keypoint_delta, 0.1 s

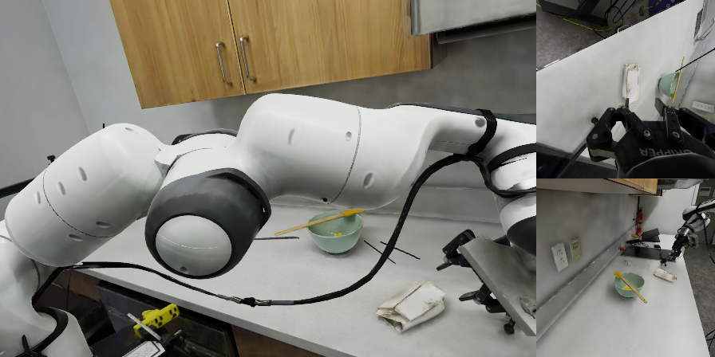R 275 440 519, -37 70 61, -35 -71 61, 60. Camera 557, -6 32 95, 98 17 0

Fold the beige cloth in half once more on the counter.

R499498499503504497500498503
